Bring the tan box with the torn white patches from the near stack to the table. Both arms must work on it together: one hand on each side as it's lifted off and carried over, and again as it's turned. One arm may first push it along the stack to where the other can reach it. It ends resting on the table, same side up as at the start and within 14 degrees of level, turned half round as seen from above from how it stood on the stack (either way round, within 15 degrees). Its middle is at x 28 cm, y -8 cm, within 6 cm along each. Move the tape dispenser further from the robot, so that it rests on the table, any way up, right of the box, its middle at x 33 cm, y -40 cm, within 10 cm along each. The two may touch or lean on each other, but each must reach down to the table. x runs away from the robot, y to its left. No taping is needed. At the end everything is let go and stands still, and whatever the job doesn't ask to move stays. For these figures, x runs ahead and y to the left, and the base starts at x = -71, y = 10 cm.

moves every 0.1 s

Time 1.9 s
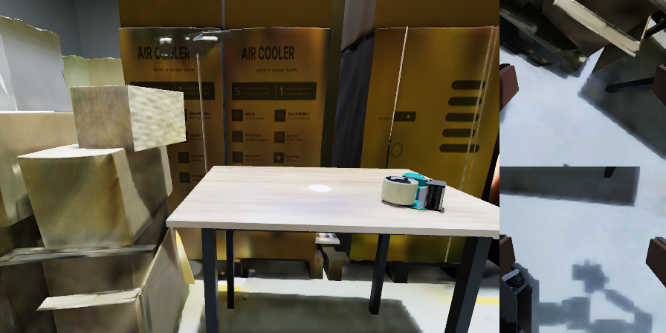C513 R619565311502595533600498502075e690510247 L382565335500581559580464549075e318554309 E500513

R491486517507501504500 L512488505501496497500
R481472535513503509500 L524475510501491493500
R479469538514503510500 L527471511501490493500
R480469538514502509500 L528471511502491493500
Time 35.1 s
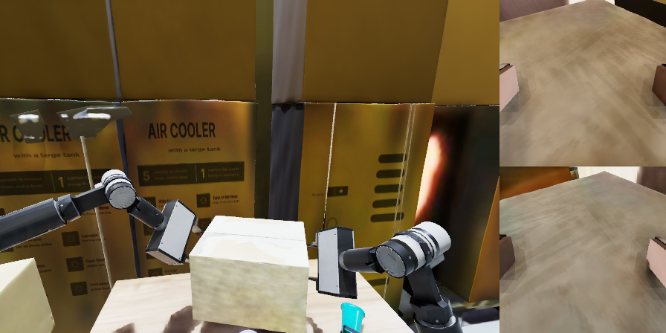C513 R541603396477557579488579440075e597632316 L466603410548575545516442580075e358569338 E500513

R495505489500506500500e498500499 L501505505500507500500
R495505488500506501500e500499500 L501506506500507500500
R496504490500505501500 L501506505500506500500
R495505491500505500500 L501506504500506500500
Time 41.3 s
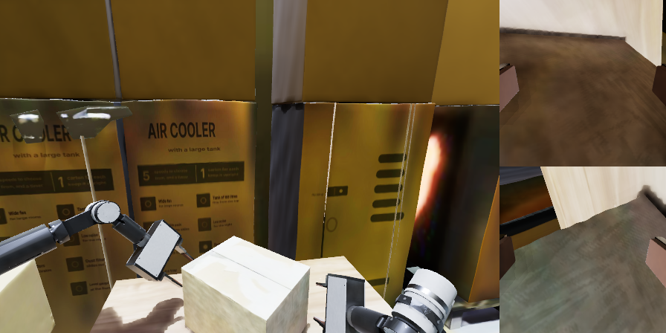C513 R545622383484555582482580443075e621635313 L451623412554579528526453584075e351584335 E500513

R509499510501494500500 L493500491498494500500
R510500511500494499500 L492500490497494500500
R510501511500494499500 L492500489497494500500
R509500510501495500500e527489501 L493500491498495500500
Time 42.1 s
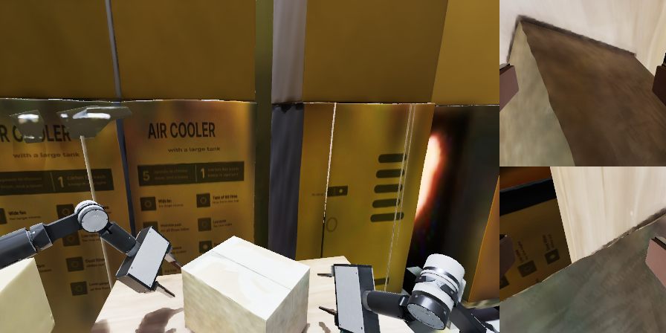C513 R550622393467553578495581442075e641628312 L447623402549581531509460591075e343583332 E500513

R503500510500496500500 L500500491498496499500
R502500509500496500500e514488502 L499500491499495500500
R500500512500493500500e517486502 L498500488498493500500
R502501514500493499500 L499500487497494499500
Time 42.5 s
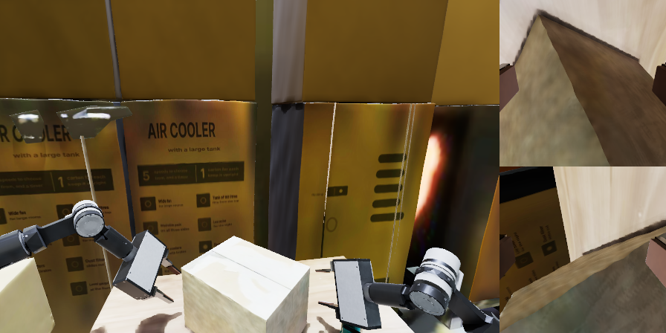C513 R550623398460553575500581442075e647625312 L447624397547582533500463593075e341582331 E500513

R501500514501493499500 L499500487497494499500
R501500510501495500500 L499500491499495500500
R500500509500496500500 L500500491499495499500
R497500512500494500500 L501500488498494499500
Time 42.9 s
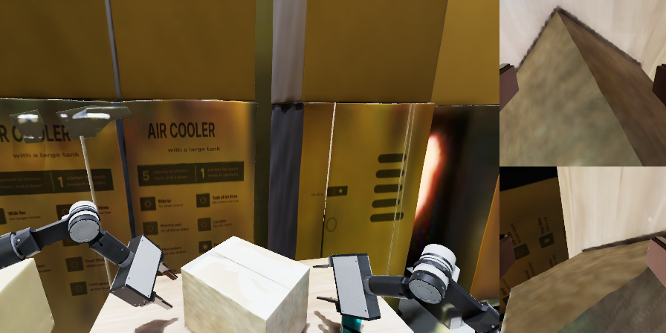C513 R550623403454553571505582442075e650623312 L446624392545582534491466594075e340581330 E500513

R496500513500493500500 L502500487498494499500
R497500513500493500500 L502499487498494499500
R498499509501495500500 L501500491498495499500
R495500507501496500500 L503500493498496499500
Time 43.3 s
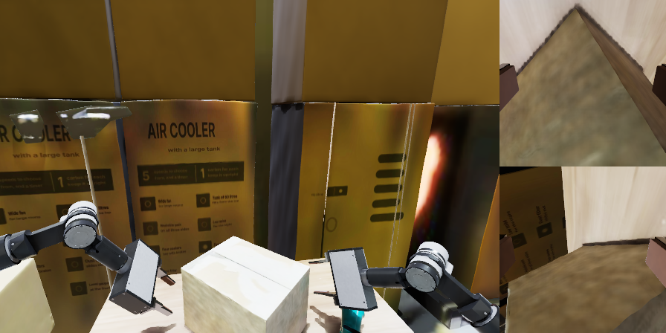C513 R548623407447552567510582444075e650621313 L447624387543583535483469593075e339581330 E500513

R490500508500494500500 L505500491498495499500
R489500508500493500500 L507500490498494499500
R490500508500494500500 L507500490498494499500
R489500508500494500500 L506499490499495499500
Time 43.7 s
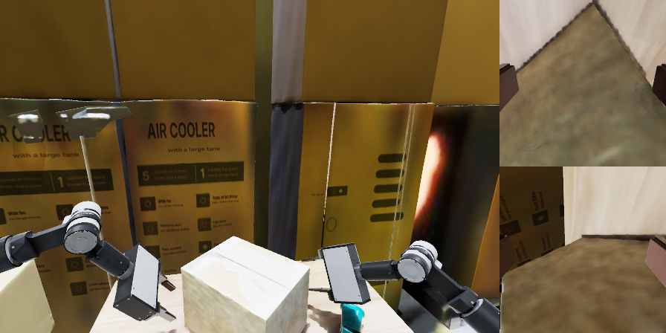C513 R544623411441552561515582445075e648619315 L450624383541583537474472592075e341580330 E500513

R493499505501496500500 L503499495
R494499504501497500500 L506500496499497499500
R490500506500494500500 L510500494498494499500
R488500506500493500500 L512500493498494499500
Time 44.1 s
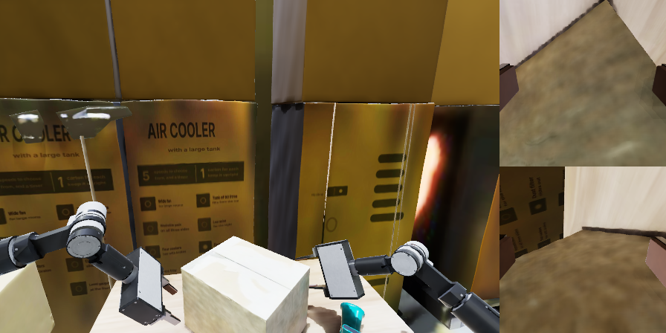C513 R540624413436552557519582447075e644618317 L453624380540584538467475591075e344579332 E500513

R489499506501494500500 L512500493498494498500
R489499506500494500500 L512500493499494498500
R489500506500494500500 L512500493499494499500
R489499507501493500500 L512500493498494498500
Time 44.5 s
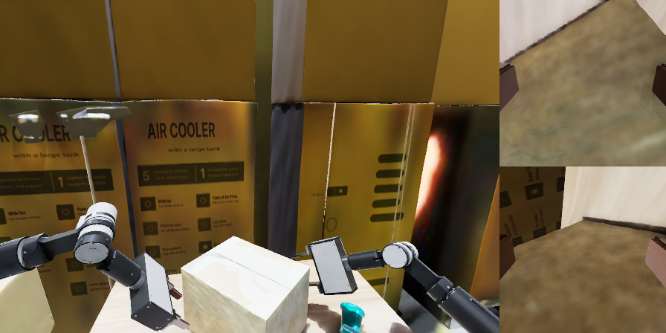C513 R535624416431552550525583449075e640617320 L458625377538583540457478588075e348579334 E500513

R489499507500493500500 L512500494498494498500
R489499507500493501500 L512500494498493498500
R492499504501495501500 L509499495499495499500
R492499504500495500500 L508500496499496499500
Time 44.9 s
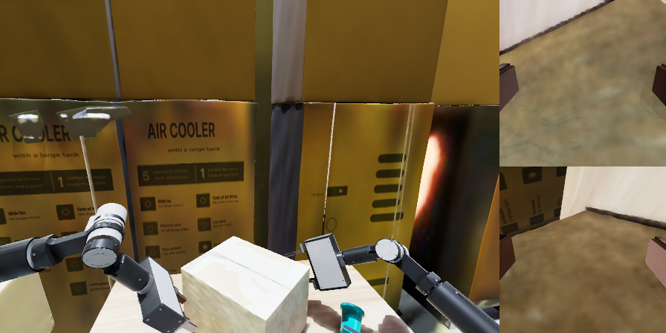C513 R531624418426551544529583452075e634616323 L462625375537584541449482584075e353578336 E500513

R490500506500492500500 L511500495499493497500
R489499506501492501500 L512500494498492497500
R489499506501493501500 L512500494498493498500
R489499505500492500500 L512500496499493498500
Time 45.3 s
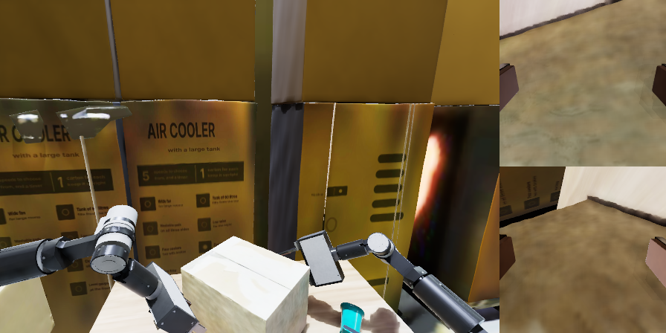C513 R527625421421551534534583457075e627613326 L467625372535583543438486577075e359578338 E500513

R489498503500492500500 L512500497499494498500
R489498503501494501500 L512500497499494498500
R490499503501494501500 L510500498499494498500
R492499502500495500500 L508500499499496498500
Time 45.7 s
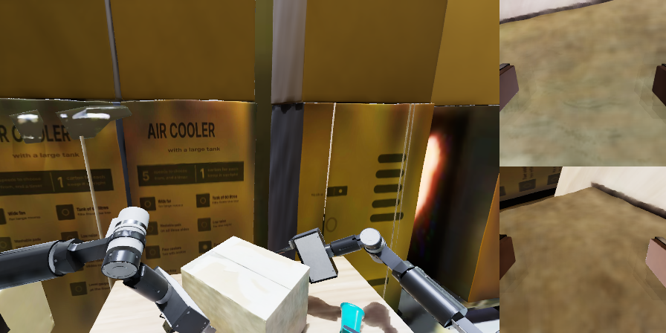C513 R523625422418550527538584460075e621610329 L471625371534583545432489572075e364578340 E500513

R493498502500495500500 L508500499499496498500
R493498502500495500500 L508500499499495499500
R493498502500496500500 L507500499499495499500
R494499501501496501500 L506499499500496498500
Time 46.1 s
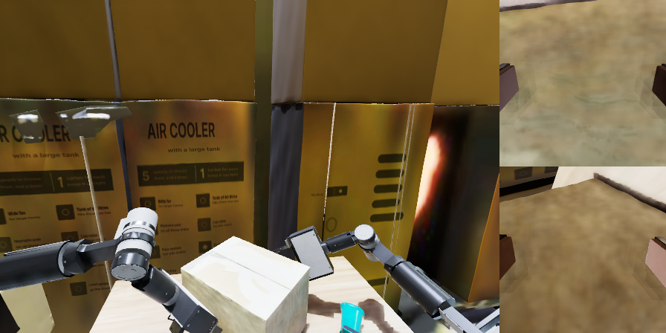C513 R520625423416550521541584463075e615605331 L475625371532583546426492567075e369577341 E500513

R494499501501496501500 L506500499500497499500
R495499501500497500500 L505500499499497499500
R495498501500497500500 L504499500500497499500
R496499501500497500500 L504500500500497499500
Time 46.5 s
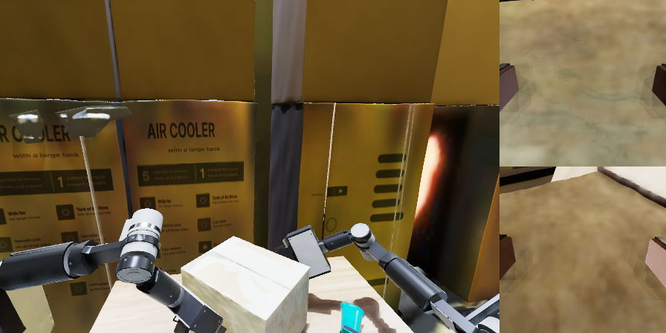C513 R518625423415550516542584465075e611602333 L477625371531582547423494563075e371577341 E500513

R497499501 L504500499
R497498499 L502499501
R498498498 L502499502
R499499498 L502499502
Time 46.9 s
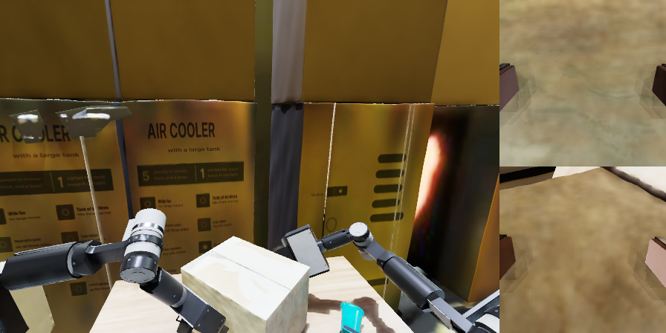C513 R517624423414549516542584466075e610601333 L478625371531582547422494562075e373577341 E500513

R499500498 L501499502
R498500498 L501499502
R498499499 L501499502
R499499499 L501499502
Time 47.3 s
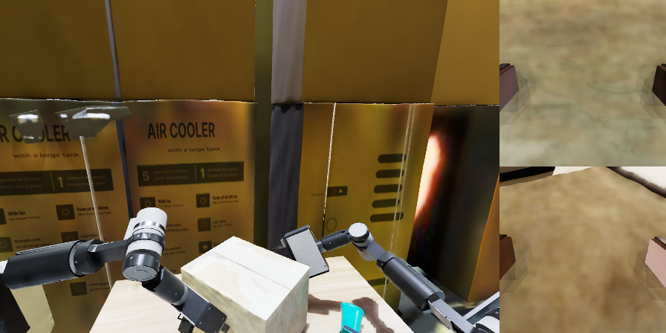C513 R516624422414549516542584466075e610602333 L479625372531582547422494562075e373577342 E500513

R499499498 L502499502
R499499498 L502499502
R499499498 L501499502
R499499498 L501499502
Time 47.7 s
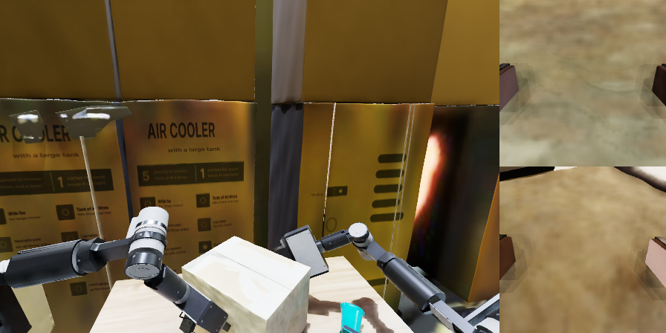C513 R516624421415550516542584466075e610603333 L479625373531583547422494562075e374577342 E500513

R499499499 L502499502
R498499498 L502499502
R498499498
hold
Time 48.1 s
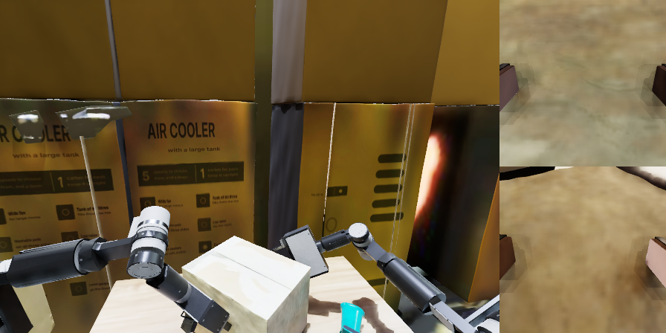C513 R516624421415550516542584466075e611603332 L480625373531583547422494562075e374577342 E500513

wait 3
R499496499 L500495501
R499493499 L500492501
R502493497500503500500 L495493504500504500500
R504495495500507500500 L491495507500508500500
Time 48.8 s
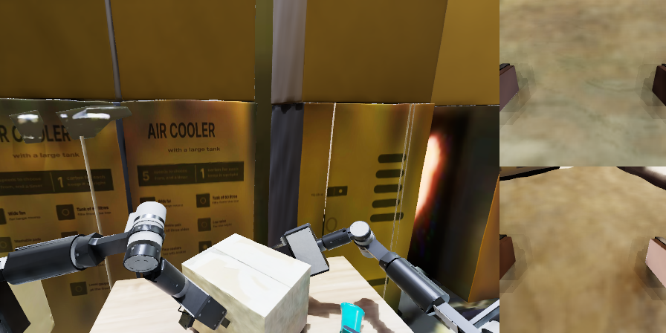C513 R516621421415550520541584464075e613605332 L478623374533583545425494566075e372576341 E500513

R503499495500506500500 L493497505500506500500
R502499494500506500500 L492498505501506500500
R503498493500508500500 L490497507501509500500
R503499494500505500500 L493497506500506500500
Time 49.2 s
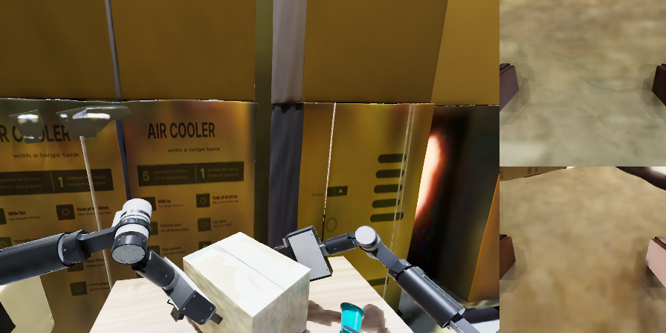C513 R518621418418549529536584460075e621611328 L475622376538583542433494574075e365578340 E500513

R503500494500506500500 L493498507500506500500
R503499493500509500500 L491499508500509500500
R502500494500505500500 L493500506500506500500
R502500494500505500500 L494499506500506499500
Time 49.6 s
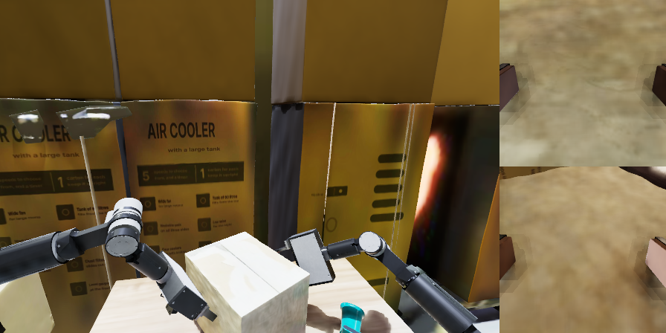C513 R519621416422549537532584456075e626614326 L472622379542583537441494581075e360580338 E500513

R502500492500509500500 L492499508500509499500
R501500494500506500500 L493499506500505500500
R501500494500505500500 L494499507500506500500
R502499492500508500500 L492499509500509500500
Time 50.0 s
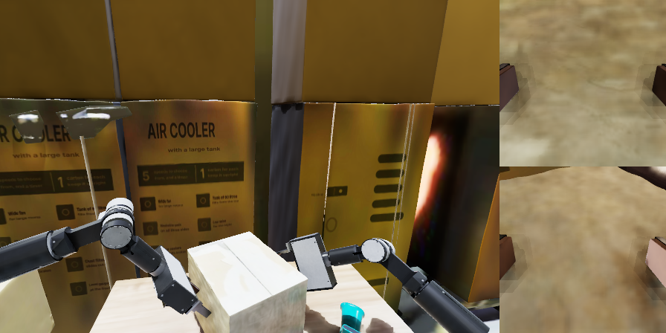C513 R520621414426549546526584452075e630617324 L469622382546583532451494587075e356582337 E500513

R501500494501505500500 L494499506500505500500
R500500493501506500500 L495499507500506500500
R501499491500509500500 L493499509500509500500
R500499494500505500500 L495499506500505500500
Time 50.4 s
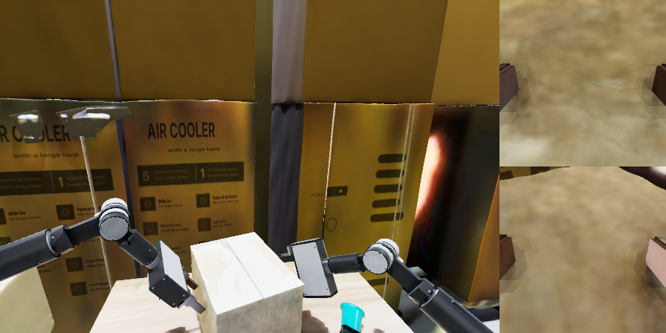C513 R521621411432549554521584450075e632618322 L466622385549583527461494592075e354583336 E500513

R500499494500506500500 L496499507500506499500
R500499491500509500500 L494499510500509499500
R499499493500505500500 L496499506500505500500
R499499493500505500500 L496499506500506500500
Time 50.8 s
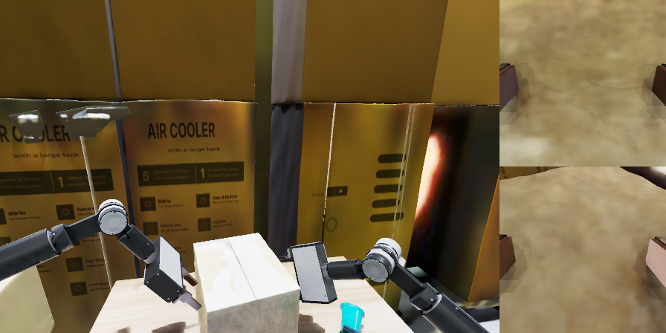C513 R521621408438550561516584448075e632620321 L464622388552583521471494595075e354584336 E500513

R499499490500509500500 L494499510500509500500
R498498493500505500500 L497499506500505500500
R498498494501504500500 L498499506500505500500
R499499492501508500500 L496499509500508499500
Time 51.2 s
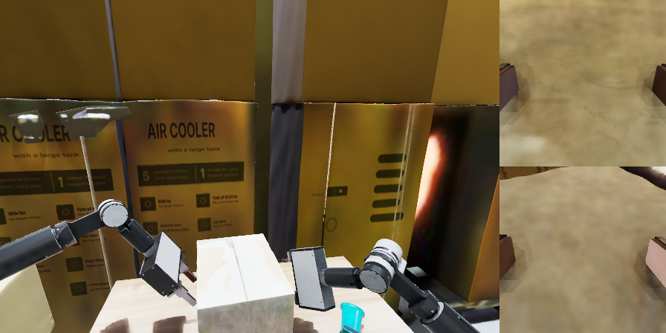C513 R521621405446550568510584447075e629622320 L462622392554583515482494598075e355585336 E500513

R498499493500506500500 L497499506500506499500
R497499493500505500500 L497499506500505500500
R498499493500506501500 L497499507500506500500
R497498493500505501500 L498499507499506500500
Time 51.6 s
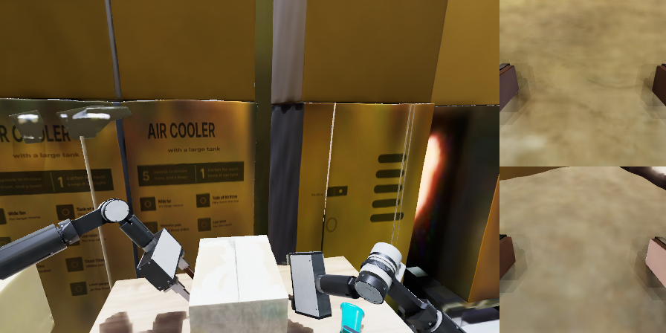C513 R521621402452549573505584446075e625625320 L461622395555583510491494599075e357585337 E500513

R498499495500504500500 L499499505500504500500
R498499496500503500500 L500499504500503500500
R497500495500504500500 L499500504500504500500
R497500495500504500500 L499500505500504499500
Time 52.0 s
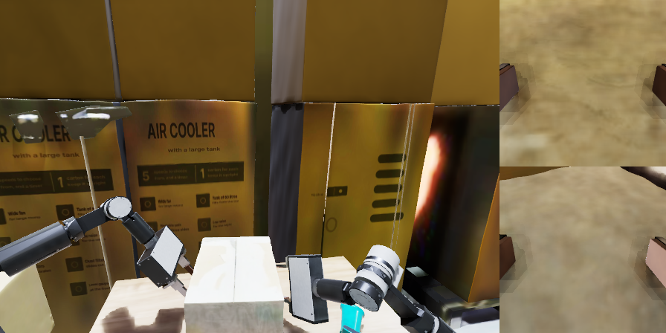C513 R520621401457550576501584446075e621626319 L460622397556583506497494600075e359585338 E500513

R497500495500503500500 L499500505500504500500
R498500496500503500500 L499500504500503500500
R498499497
R498499497501502500500 L500499502500502500500
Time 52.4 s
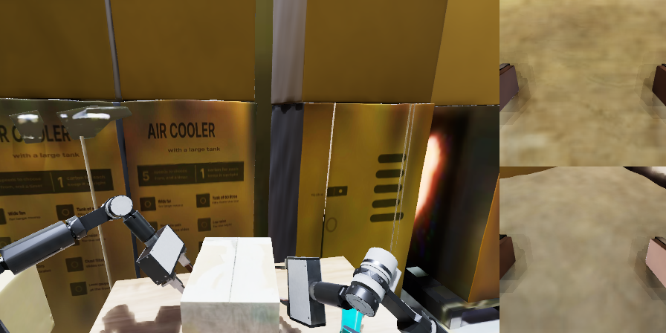C513 R520621399460550577499584445075e619627319 L460622398556583504501494600075e361585338 E500513

R498500497501503500500 L500499502500503500500
R498500496 L500500503500502500500
R498499497500502500500 L500500503500502500500
R498499498 L500499502499502499500
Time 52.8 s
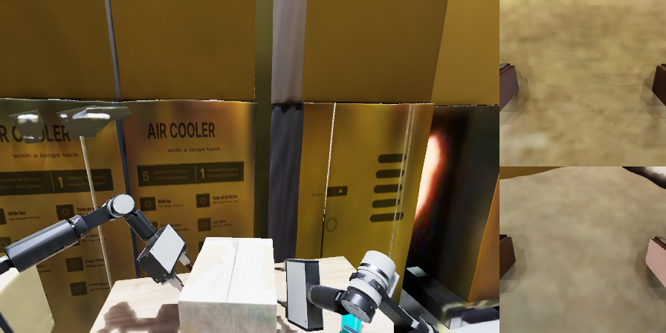C513 R520622398464549579497584446075e616628319 L459623399556583502506494600075e363585339 E500513

R498499497500501501500 L500499502500502499500
R499500497500502500500 L500500502500502500500
R498500498 L500500502
R498499498500501500500 L501499502500502500500
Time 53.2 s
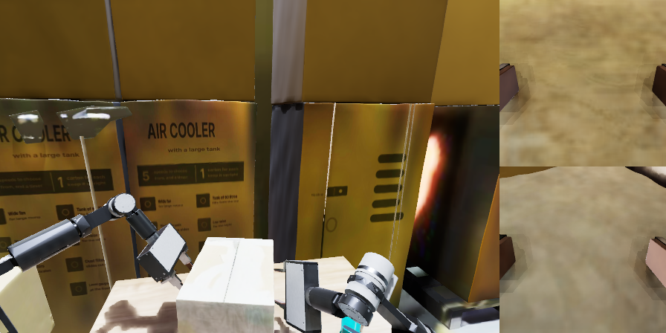C513 R519622397465549580496584446075e615629319 L459623400556583500508494599075e364585339 E500513

R498499498500502500500 L500499501
R498500498 L500500501
R499501499e505495502 L501501500
R499502500e506495503 L501501500
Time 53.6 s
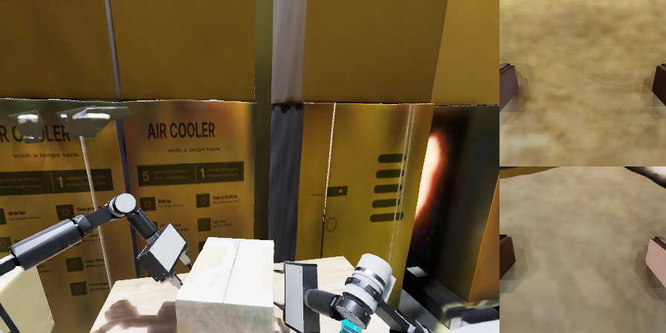C513 R519622397467550580495584446075e614628319 L459623401556583499510494599075e365585339 E500513

L501501500
R499501499 L501502500
hold
hold
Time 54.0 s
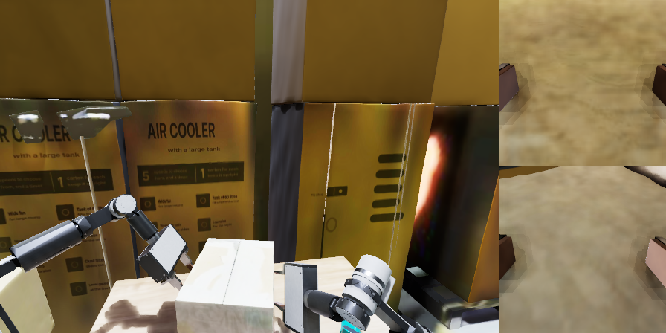C513 R519623397467550580495584446075e615628319 L459624401556583499510494599075e365585339 E500513

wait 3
R504499500 L496499500
R508499499 L491499500
R516491499 L485489499
R522483499 L480479498
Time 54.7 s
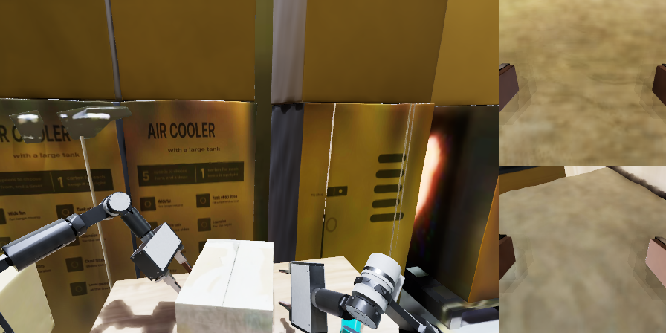C513 R524621396467550580495584446075e619626320 L454621400556583499510494599075e361584338 E500513

R525471499 L479467489
R525461499 L480459480
R519456500 L484457475
R513454501 L487457470
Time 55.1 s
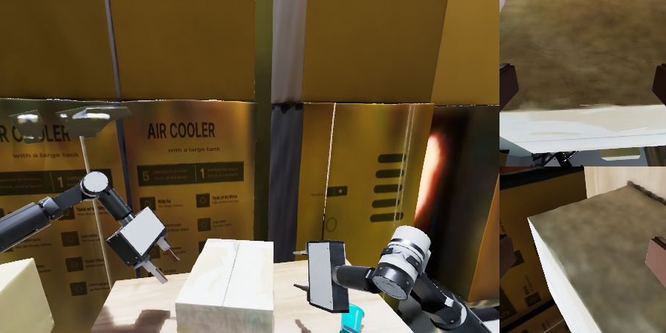C513 R533604395467550580495584446074e625618324 L446604391556583499510494599075e353578336 E500513

R506473501 L493476483
R501493501e504492503 L499495498
Re504495501
hold
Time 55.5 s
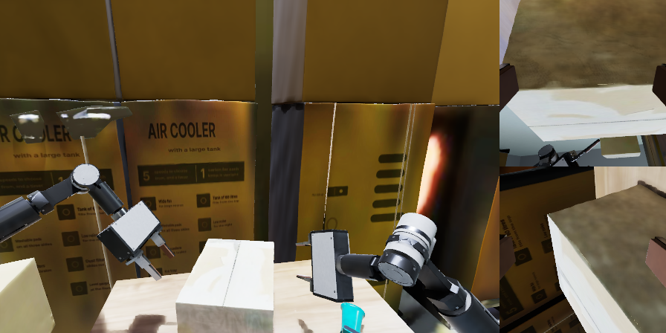C513 R534600395467549580495584446074e626614326 L445600388557582499510494599075e350576335 E500513

hold
hold
R501502500499499499500e501498501
R502509502497498495500e501494502
R505518505494497489500e499489505
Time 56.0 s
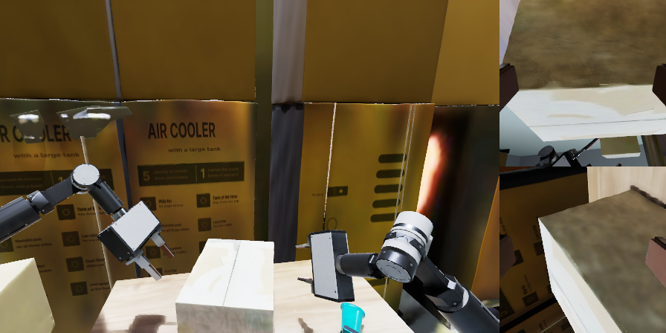C513 R535602396467553579499583444074e626613326 L445600388557582499510494599075e350576335 E500513

R509525506490495485500e499484507
R512529505488493482500e500480508
R516530503486490481500e501476509
R521529500483488480500e501473509
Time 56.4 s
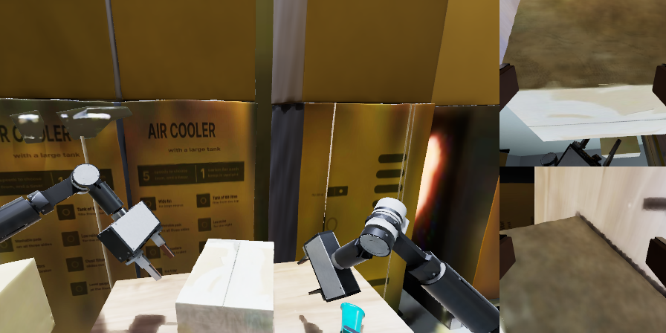C513 R541617397478578559531563429074e626603330 L445600388557582499510494599075e350576335 E500513

R526525496481487480500e500470509
R527518492480486483500e500469509
R528511488479485486500e500468508
R528503485478484489500e500467507
